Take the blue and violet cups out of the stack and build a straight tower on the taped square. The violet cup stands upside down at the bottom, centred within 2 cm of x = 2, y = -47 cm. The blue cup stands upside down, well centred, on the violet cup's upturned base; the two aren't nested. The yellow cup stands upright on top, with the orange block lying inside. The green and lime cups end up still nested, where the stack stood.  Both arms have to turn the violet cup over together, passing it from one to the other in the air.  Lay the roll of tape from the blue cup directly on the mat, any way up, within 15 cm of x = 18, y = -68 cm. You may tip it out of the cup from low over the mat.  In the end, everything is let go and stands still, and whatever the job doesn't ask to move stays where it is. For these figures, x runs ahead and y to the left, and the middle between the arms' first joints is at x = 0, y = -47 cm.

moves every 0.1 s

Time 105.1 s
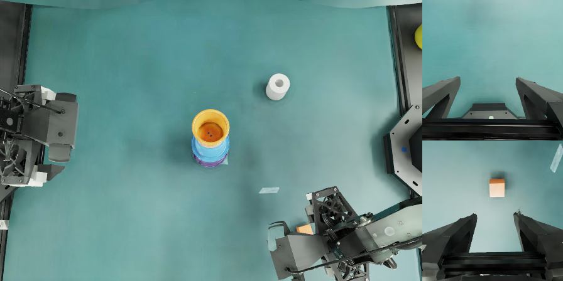C578 R550674246500600499473501596043 L436659282523597498498498400065

R504517502501500497500
R504514502502500497500
R503511502502500497500
R503511502502500497500
R504511502502500497500
R503511502502500497500
R504511502502500496500
R504511502502500496500
R503510501501500497500
R503510501501500497500
R503510502502500497500
R503510502502500497500
R503510502502500497500
R503510502502500497500
R503510502502500497500
R503510502502500497500
R503510501501500497500
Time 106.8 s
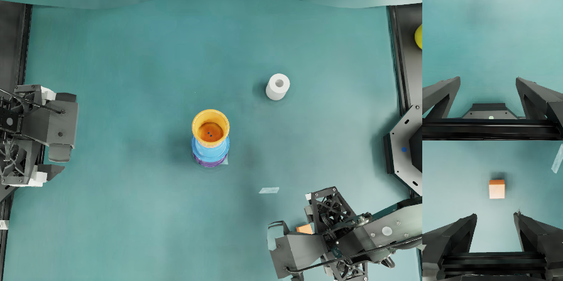C578 R550675246500600499473501596043 L436659282523597498498498400065

R503510501501500497500
R503508502
R503508502
R503507502
R503507502
R502507502
R502507501
R502507502
R502507502
R500519503502502497500
R498530505502504497500
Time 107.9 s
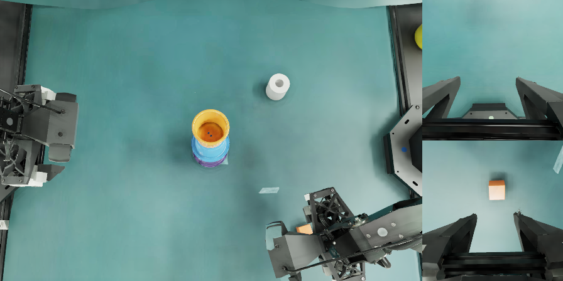C578 R550678246501600499474501597043 L436659282523597498498498400065

R498536505502505496500
R499535505502504497500
R500527505501503497500
R501523505501502498500
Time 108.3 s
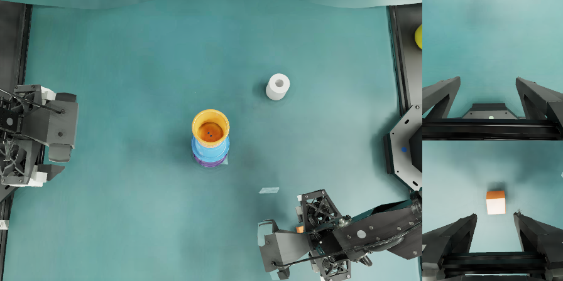C578 R549687246502600500477501597043 L436659282523597498498498400065

R502522505501502498500
R503518504
R503516504
R503516504
